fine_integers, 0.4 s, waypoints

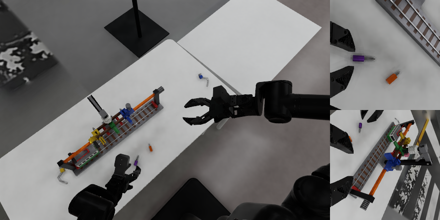R 414 -277 268, 65 50 -57, 61 -80 -1, 45. L 440 31 51, 27 -46 -85, -86 -50 0, 26. Camera 242 6 1053, 28 -27 -92, -69 -72 0
41383,-27658,26766,-24072,-8036,-12602,4530,43968,3068,5106,24099,-13816,6901,2624

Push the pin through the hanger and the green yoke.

41367,-27657,26753,-24053,-8038,-12619,4563,44700,1768,1547,24042,-13919,7010,2684
